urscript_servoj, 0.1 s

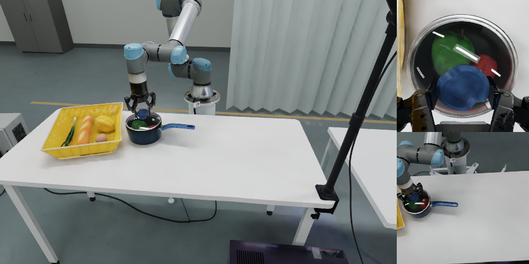R joints 109 -104 -103 -63 90 140, 568 56 128, 0 0 -100, -86 50 0, 62. Camera 1254 875 720, -67 -48 -56, -58 81 0
servoj([1.9058, -1.8203, -1.7929, -1.0957, 1.5678, 2.4381])
rq_move(75)

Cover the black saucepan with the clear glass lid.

servoj([1.9059, -1.8127, -1.7827, -1.1124, 1.5678, 2.4381])
rq_move(15)
